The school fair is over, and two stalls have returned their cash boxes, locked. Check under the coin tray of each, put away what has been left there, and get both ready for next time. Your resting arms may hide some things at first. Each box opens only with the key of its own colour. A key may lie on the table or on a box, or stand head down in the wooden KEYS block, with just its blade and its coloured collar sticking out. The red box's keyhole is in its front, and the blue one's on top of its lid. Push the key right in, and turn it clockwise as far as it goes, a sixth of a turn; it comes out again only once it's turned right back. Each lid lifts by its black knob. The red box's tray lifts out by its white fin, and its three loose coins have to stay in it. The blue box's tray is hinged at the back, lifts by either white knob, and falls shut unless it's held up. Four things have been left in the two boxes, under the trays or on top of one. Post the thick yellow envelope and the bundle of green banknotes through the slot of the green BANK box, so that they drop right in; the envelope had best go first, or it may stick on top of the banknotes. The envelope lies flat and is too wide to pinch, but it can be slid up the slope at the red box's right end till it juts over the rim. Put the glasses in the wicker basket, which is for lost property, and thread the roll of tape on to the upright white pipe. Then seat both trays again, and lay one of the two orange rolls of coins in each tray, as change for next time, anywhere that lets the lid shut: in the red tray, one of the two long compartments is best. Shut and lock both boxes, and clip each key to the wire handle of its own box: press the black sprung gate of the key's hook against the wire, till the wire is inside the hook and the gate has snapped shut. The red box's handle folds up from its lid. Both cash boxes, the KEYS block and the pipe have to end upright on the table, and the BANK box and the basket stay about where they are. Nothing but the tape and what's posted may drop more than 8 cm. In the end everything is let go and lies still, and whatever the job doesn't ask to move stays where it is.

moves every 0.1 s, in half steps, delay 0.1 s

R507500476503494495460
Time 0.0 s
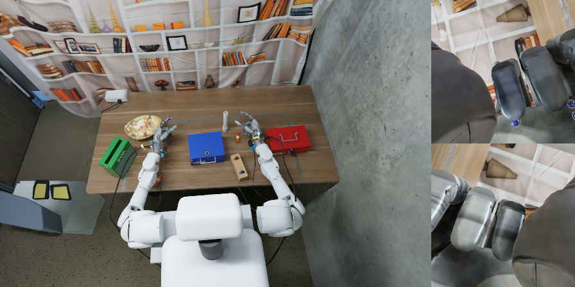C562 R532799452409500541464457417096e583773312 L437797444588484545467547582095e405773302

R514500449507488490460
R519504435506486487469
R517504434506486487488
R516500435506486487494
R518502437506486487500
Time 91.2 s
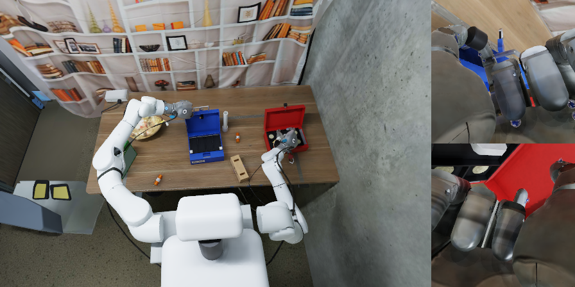C562 R596802432491570571401500488036e583776296 L454779452489572569599501515013e394718346

R495524469493500500500
R495516482
R496512485496502499500
R496512485
R494512484496500499500
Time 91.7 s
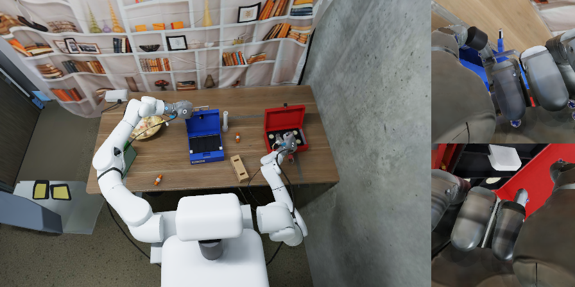C562 R596806428492573568401500489036e583777293 L454779452489572569599501515013e394718346

R493512485
R495510487496500499500
R495512487
R495512487
R494510491497500500500
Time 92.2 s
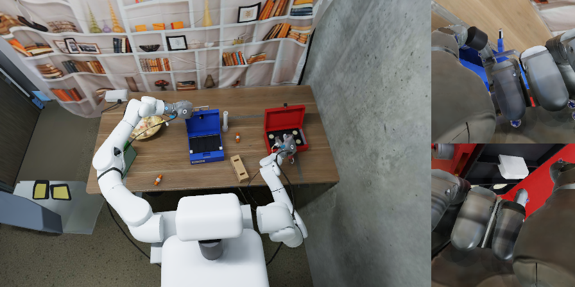C562 R595808425493575566401500489036e582777291 L454779452489572569599501515013e394718346

R496504495
hold
hold
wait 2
R517502514
R532506527
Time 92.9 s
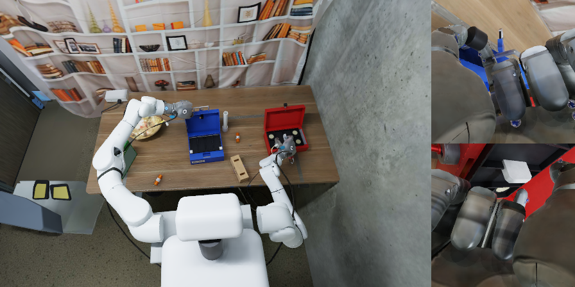C562 R595810425492576565401499489036e583777291 L454779452489572569599501515013e394718346

R531502522
R526506518
R523512519500498500500
R522508513
R515512510
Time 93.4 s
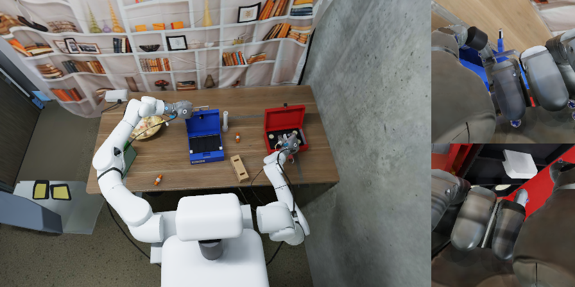C562 R601811429492575565401499488036e585776295 L454779452489572569599501515013e394718346

R508516510
R504518508
R501518506
R499516504
R499516504
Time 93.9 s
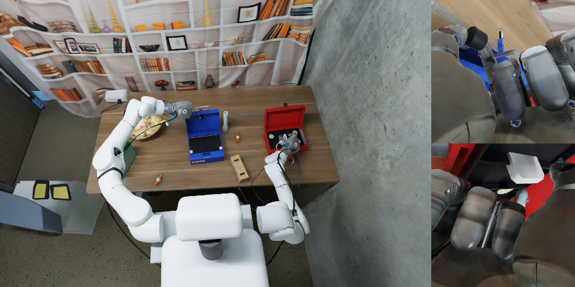C562 R602815431492575565401499488036e585776296 L454779452489572569599501515013e394718346

R500516503
R500512503
R502506501
hold
hold
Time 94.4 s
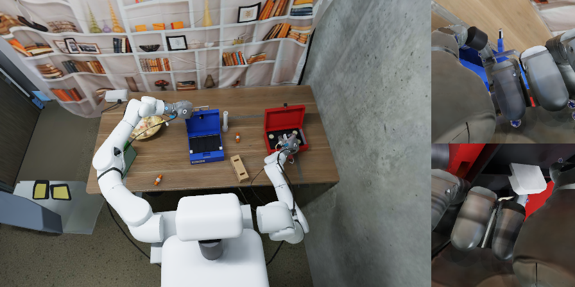C562 R602817432492576565401499488036e584776296 L454779452489572569599501515013e394718346

hold
R500500500500500500463
R500500500500500500463
R500502500500500500491
R498502499500500500495
R498502499500500500495
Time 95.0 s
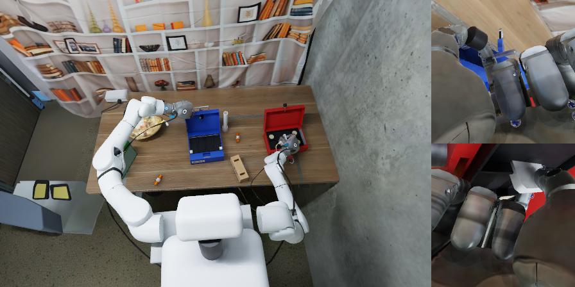C562 R603817432492575565401500488007e584776296 L454779452489572569599501515013e393718345

R497500500500500500495
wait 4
R500490500 L500500500502500501527
R501480498 L500500500502500501527
R496468495 L499484480500500500520
R494462491 L501486450
R494462484 L493480441496494492500
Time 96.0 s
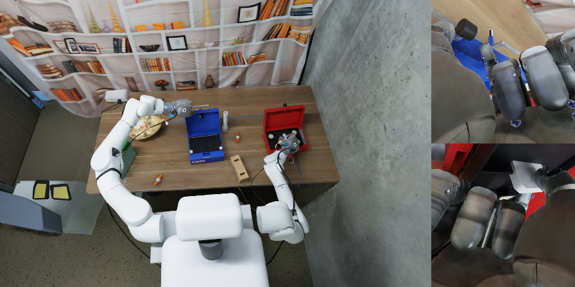C562 R601813431491576565401499488007e584776296 L454773450489570570599500516035e390718342

R492462480501502498495 L484482440497486483500
R483470476501504498495 L468504438495480479500
R476476476503506500495 L466516437494478474500
R472486470 L467528440492478473500
R473490466500504500495 L465534441492476473500
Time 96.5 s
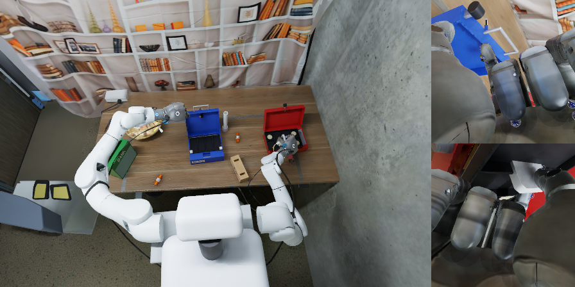C562 R596807425493575565400499491007e582777292 L448768438493573568592479533035e378721326

R478494462 L470536442491478471500
R476492464 L470538445489480470500
R479496461501502498495 L472542449487480469500
R480498459e472508460 L474542450487480469500
R481500457e471508458 L476544451486480471500
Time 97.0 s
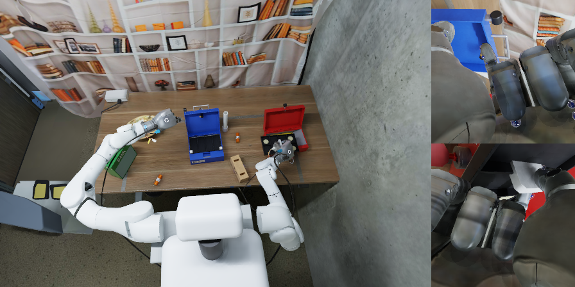C562 R590807415496576565400500493007e577779285 L440770429501577563574457552035e370721308

R479504456 L477544452486482471500
R484506457 L479544453485482470500
R486504458 L479548453483482469500e494502457
R486504458 L481548455483484469500e495502462
R484504457e476498451 L481544457483484469500
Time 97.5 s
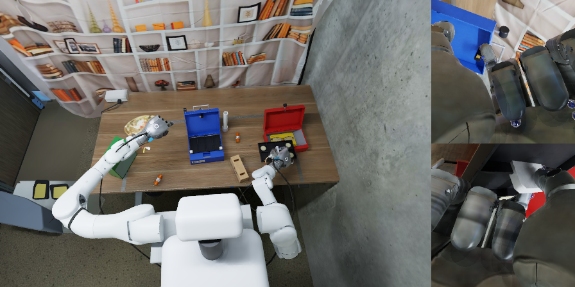C562 R585809405495576565400499493007e573779275 L434775421514581557549444567035e367720297

R486506458e474496450 L479540461483482469500
R480512459 L479540461483482469500
R483512459 L477538459483484469500
R484510460501498498495 L477536459481484467500
R483514461 L476536461480484469500
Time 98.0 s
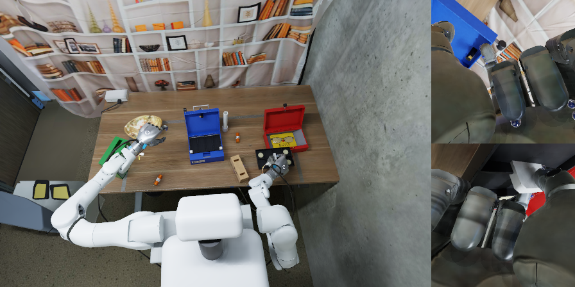C562 R581811396495576565400499493007e569778265 L428779416527581552523442578035e368722289

R482518463500496500495e480486452 L479534461480484469500
R483522466e477486452 L480532459480484469500
R481528465500496500495 L478532458479484471500
R487532474 L477528457479484471500e506528446
R491536479 L478526455477484469500e511552429
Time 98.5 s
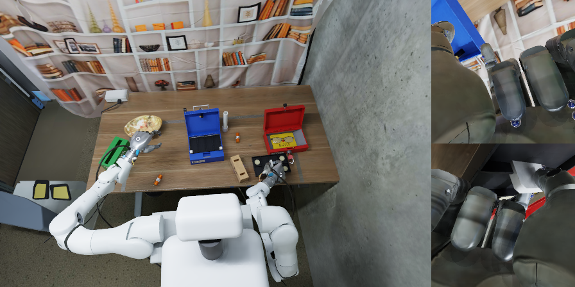C562 R576817387493575565401499490007e565774255 L421783408542579545493454588035e368724280

R495540487 L475520456479482468500
R499540492500498500495 L476514458480482469500
R502536497e479500492 L479514456479484471500e519542431
R507528497e475502494 L483516459480486476500e522540435
R507524497 L489506468487490481500
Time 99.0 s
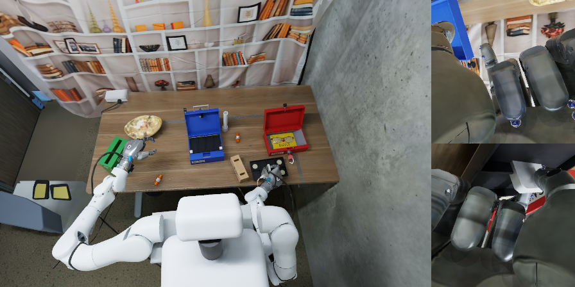C562 R574826386491575566401499488007e563774253 L413786400555574539469474592035e371733266

R507514497 L494506474490494486500
R507506500 L497512476489494488500
R506504502 L499516477491496489500
R506502502e486502500 L501514478492496490500
R506502502e482502497 L501514478491496491500
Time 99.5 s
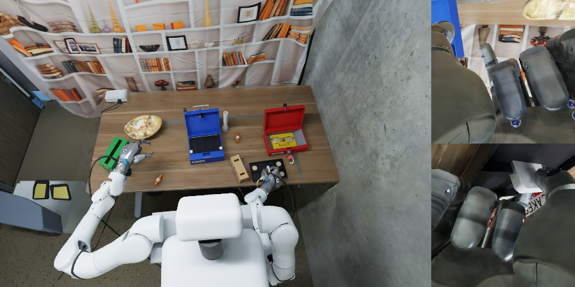C562 R575829385492575565401499488007e561774252 L409786397559571539461483591035e374735259

R504504501 L501516478491498491500
R506504499 L504512481493498493500
R506504499 L506512485495500494500
R506504499 L509510487
R504504498 L510510490
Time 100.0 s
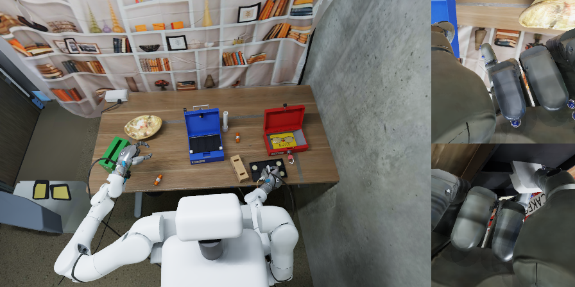C562 R575829386492575566401499488007e559774252 L408787395561570537458488590035e374735257

R504502498 L509510491
R504502498 L509510491
R504502498 L511508491
R504502498 L507508493
L506506495
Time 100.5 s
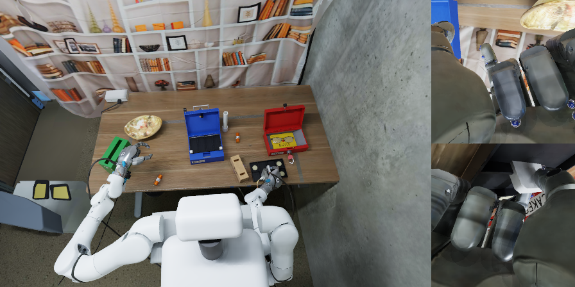C562 R575829386492575566401499489007e559774252 L409788394562570537459489590035e374735257

L504502498
hold
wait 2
R500500500498500499534
R500500500498500499534
R499500502500500500523
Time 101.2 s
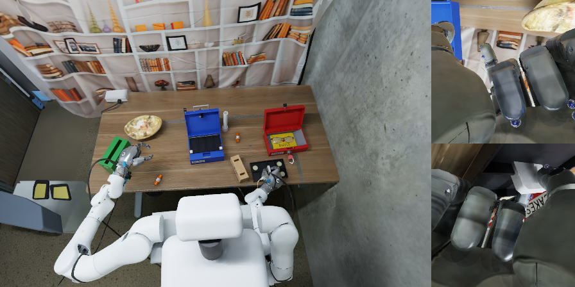C562 R576830385493576565401500489033e559774252 L409788394562569536459490590035e374735256

R497496505
R498496503
hold
hold
R501472496
R502444490500498500500
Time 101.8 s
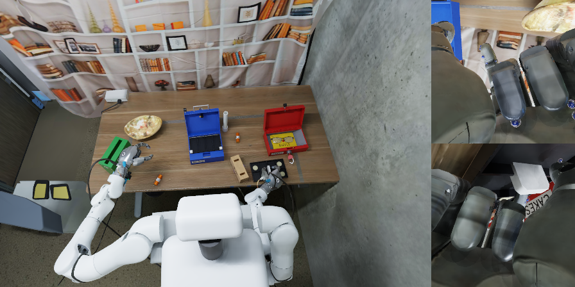C562 R576828385493576565401500489036e561773252 L409788394562569536459490590035e374735256

R506440499500486503500
R509452511500476507500
R518464523500470507500
R521470529501466506500
R521480532500464503500
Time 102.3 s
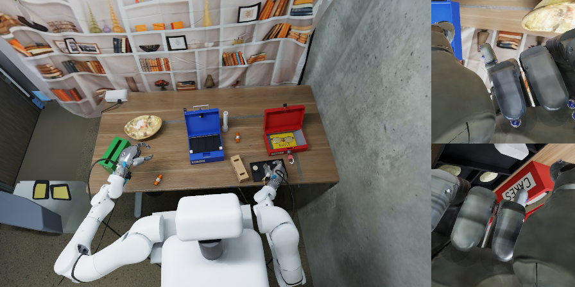C562 R576818389473575561406493467036e574768249 L409788394562569536459490590035e374735256

R521486532500464503500
R520492534502464501500
R520494534502464501500
R517494534503464500500
R516492536504464498500
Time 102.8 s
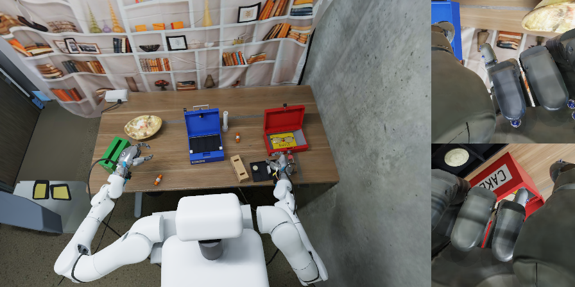C562 R577815398452573549422491438036e592762255 L409788394562569536459490590035e374735256

R515492538505464496500
R514490539506464495500
R515490538507464490500
R515488538506466487500
R516488536506468485500
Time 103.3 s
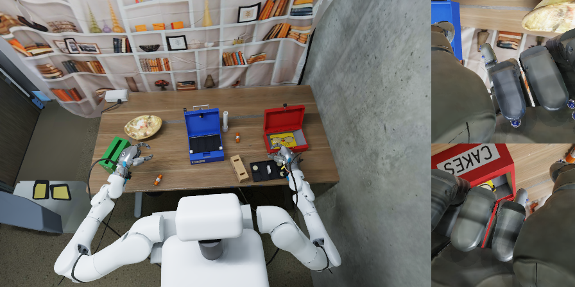C562 R577812407442574535447498415036e604757267 L409788394562569536459490590035e374735256

R519486535507468483500
R521488532507468480500
R526490528506470477500
R532492525506474475500
R533492523505478472500
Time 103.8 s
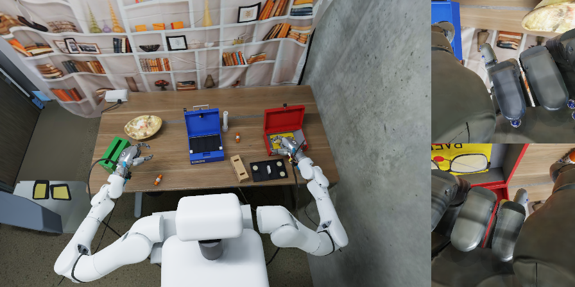C562 R582808414448582524473511404036e611751282 L409788394562569536459490590035e374735256

R538492519505480469500
R540492516504480466500
R547494513503484465500
R549496510503486465500
R550502506503490468500
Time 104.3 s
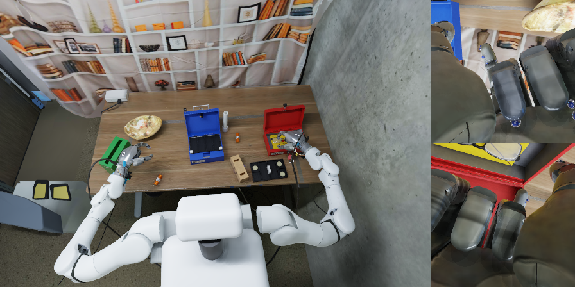C562 R591807418469593520492519402036e616744291 L409788394562569536459490591035e374735256

R545504505504494471500
R535506503502496477500
R526508501500496483500
R522508501499498487500
R518510498500498490500
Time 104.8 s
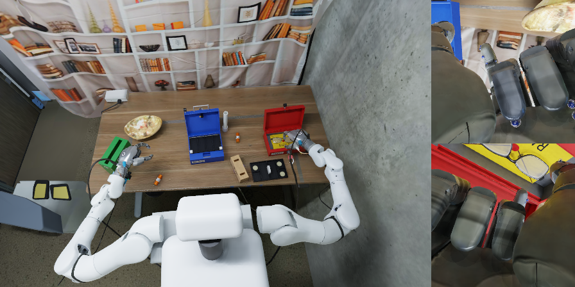C562 R600809419489597520502521402036e618739294 L409788394562569536459490591035e374735256

R514510500501498491500
R513510499501498491500e497510498
R514508498500500490500e496510495
R513502502500500493500
R509498504502500494500
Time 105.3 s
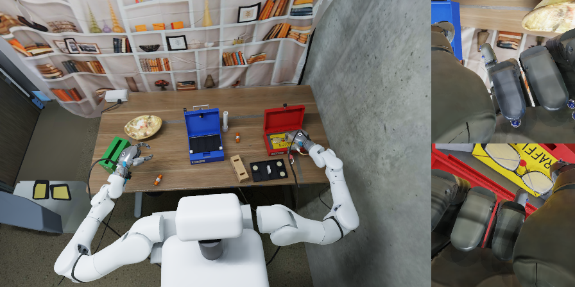C562 R604811419497598520505521402036e618740294 L409788394562569536459490591035e374735256

R504502501
hold
hold
hold
hold
R495512518500500500487
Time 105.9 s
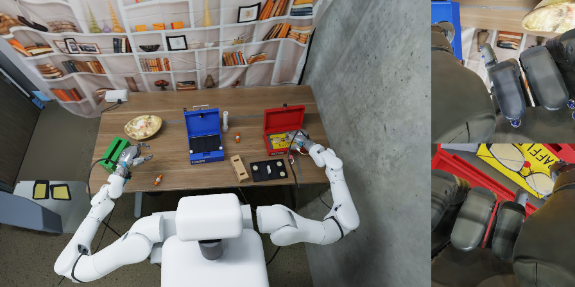C562 R604811419499598521505521402036e617740295 L409788394562569536459490591036e374735256

R488524538500500500487
R484530550500500500494
R484530550
R488518531
R489518526
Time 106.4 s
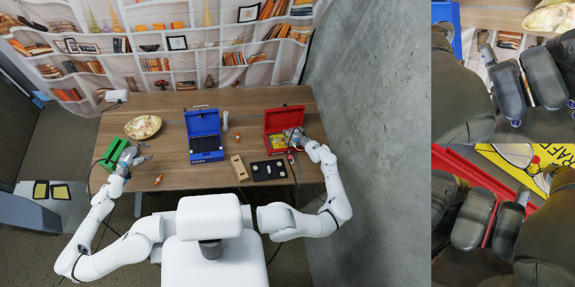C562 R601817428498598521505521402024e615744303 L409788394562569536459490591036e374735256

R492520529
R491518523
R494518515
R496520512
R497520508
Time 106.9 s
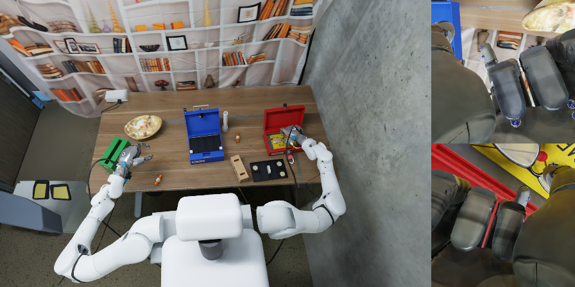C562 R600822433499598521505521402024e612747308 L409788394562569536459490591036e374735256

R498512506
R499510502
R497512500
R498516499
R500516500
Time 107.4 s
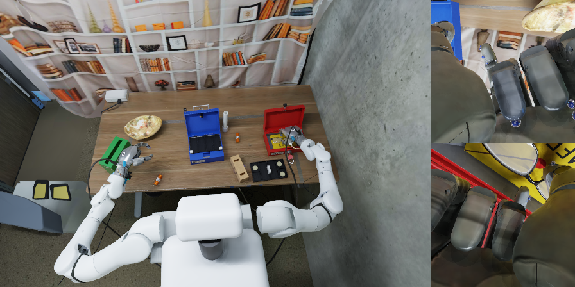C562 R600825433498598521505521402024e611748310 L409788394562569536459490591036e374735256

R500512500
R500510497
R500510497
R501510496
R499510494
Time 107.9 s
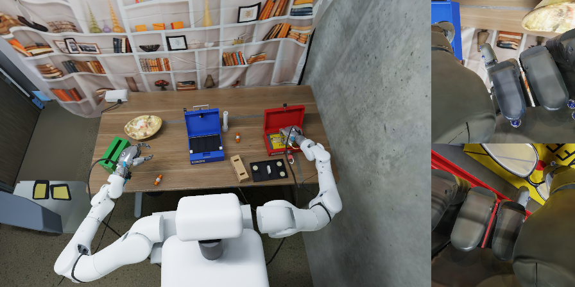C562 R600825434498598522505522403024e610749311 L409788394562569536459490591036e374735256

R499510494
R499510494
R499510494
R499510494
R499510494497502500476
R499510494497502500476
R499506494
R500504497
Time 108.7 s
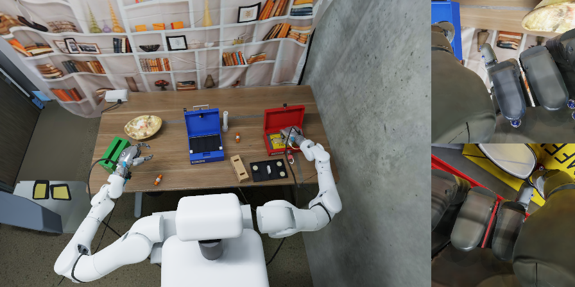C562 R600826434498598522504522402004e611749310 L409788394562569536459490591036e374735256

R500504497
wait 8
R501474498
R501448498
R501424506
R500416510
R500446507
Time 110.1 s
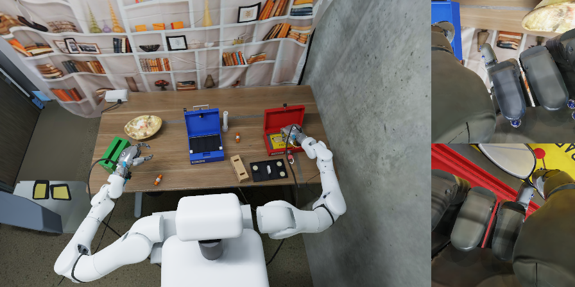C562 R600816433498598519504519402004e613746308 L409788394562569536459490591036e374735256

R500474507
R499490504
R501490506
R501490506
R501488506
R501490506
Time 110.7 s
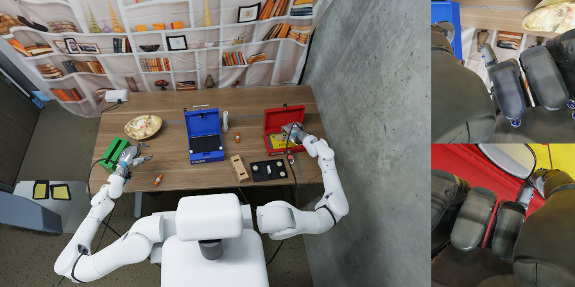C562 R600814433498598520504520402004e614744307 L409788394562569536459490591036e374735256

R501494506
hold
hold
hold
hold
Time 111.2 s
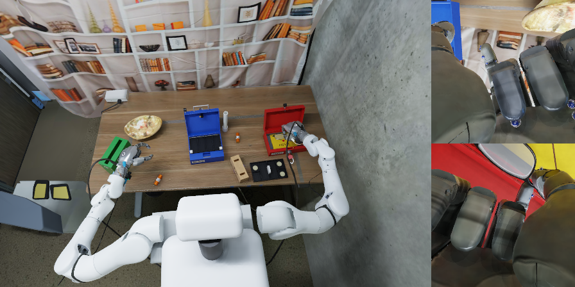C562 R600813433498598521504521402004e614744307 L409788394562569536459490591036e374735257

R477490491494502508499 L524494500507508507500
R455482483488506516499 L549488500514516512500
R443476480488506521499 L565480502516520512500
R443476477488506521499 L564482503516520512500
R445476478489506519499 L564482503515520513500
R443476480489506519499 L564482503515520513500
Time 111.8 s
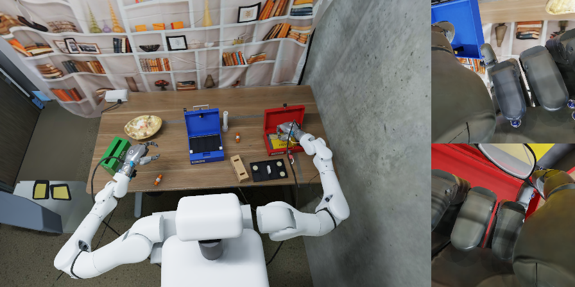C562 R587807429482598511496510401004e614745303 L423785394559572536475474593036e373735261

R443476480488506521499 L564480503517520514500e501516520
R445476478488506521499 L564480503517520514500e503522520
R445476478488508521499 L565478504516520512500
R445476478488508521499 L564476506518520513500
R443474480488506521499 L564478503520520514500
